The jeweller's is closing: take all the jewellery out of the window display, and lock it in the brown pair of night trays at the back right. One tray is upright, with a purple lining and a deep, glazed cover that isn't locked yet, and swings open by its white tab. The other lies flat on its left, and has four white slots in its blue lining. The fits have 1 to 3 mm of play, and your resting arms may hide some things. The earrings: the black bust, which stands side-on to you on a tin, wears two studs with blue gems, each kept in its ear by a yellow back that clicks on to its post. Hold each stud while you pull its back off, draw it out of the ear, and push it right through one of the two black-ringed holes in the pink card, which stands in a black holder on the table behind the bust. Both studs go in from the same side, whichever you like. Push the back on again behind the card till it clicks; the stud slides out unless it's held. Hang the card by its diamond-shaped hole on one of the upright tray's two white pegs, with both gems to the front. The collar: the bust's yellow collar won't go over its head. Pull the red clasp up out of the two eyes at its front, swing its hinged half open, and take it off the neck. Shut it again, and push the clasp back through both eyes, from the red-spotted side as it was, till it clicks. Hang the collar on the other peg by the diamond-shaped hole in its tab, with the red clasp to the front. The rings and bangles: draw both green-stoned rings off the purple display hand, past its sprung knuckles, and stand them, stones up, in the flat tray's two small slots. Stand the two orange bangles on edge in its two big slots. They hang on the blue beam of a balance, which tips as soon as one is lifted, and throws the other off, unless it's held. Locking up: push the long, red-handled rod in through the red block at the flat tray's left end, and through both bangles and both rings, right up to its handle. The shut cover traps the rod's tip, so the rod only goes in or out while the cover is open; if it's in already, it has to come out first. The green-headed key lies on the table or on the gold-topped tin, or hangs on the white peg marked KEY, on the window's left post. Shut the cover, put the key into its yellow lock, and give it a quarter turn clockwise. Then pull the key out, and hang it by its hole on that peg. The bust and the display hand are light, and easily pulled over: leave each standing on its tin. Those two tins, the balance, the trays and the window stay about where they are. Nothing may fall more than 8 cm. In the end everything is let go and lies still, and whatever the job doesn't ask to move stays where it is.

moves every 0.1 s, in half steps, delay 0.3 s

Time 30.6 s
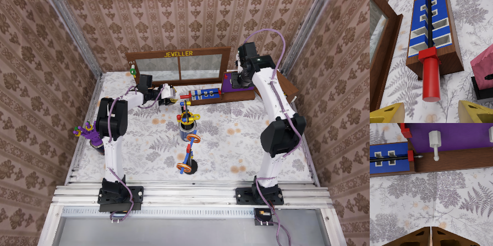C560 R552680405497589545600502503000 L482718422585546527508540409041

R458578561507502496500 L498500514505496502500
R467578556507502496500 L497502513
R473588558505502497500 L499502512
R479596562505504497500 L499502512
R482596562505504497500 L498502510
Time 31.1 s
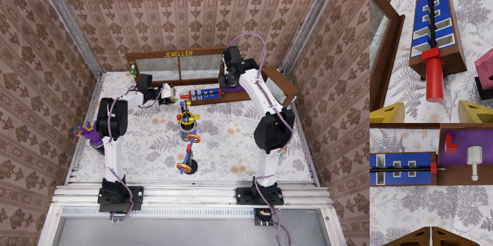C560 R541688412494588547600502509000 L482718422585545528508541409041

R482598558504504498500 L498502510
R485590552 L498502510
R489580546505504497500 L498502510
R491572540504504498500 L498502510
R494566532 L498502510
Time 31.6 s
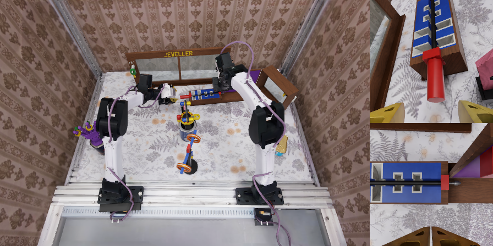C560 R536702420494587548599501511000 L482718423585545528508541409041

R494560529 L499504507
R496554524 L500502504
R497552521
R497552521503502496500
R497554521
